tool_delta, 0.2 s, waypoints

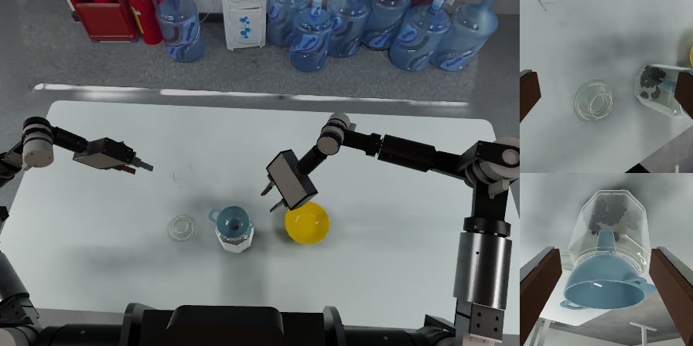R 34 958 378, -46 88 -15, 47 10 -87, 48. L -352 925 465, 56 83 5, 82 -55 -15, 74. Camera 1162, 1 90 44, 100 -1 0

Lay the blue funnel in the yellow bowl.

R461471517497497518509 L500500500500500500501
